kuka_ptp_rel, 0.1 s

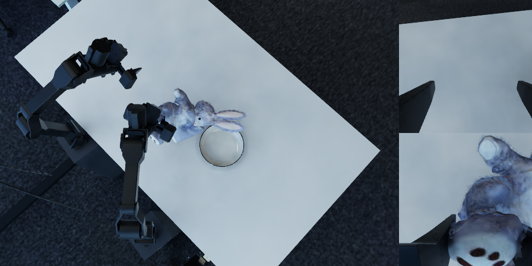R joints 50 93 90 -46 13 24, 312 58 190, 58 34 -74, 39 -91 -11, 41. L joints -1 75 91 -56 -1 1, 357 247 284, 76 0 -65, -2 -100 -2, 86. Camera 211 -323 1447, 14 18 -97, 78 -62 0

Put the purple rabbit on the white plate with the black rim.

R: PTP_REL {A1 -1.39, A2 -0.08, A3 0.08, A4 -0.28, A5 0.15, A6 0.18}
R: GRIP(0.0)
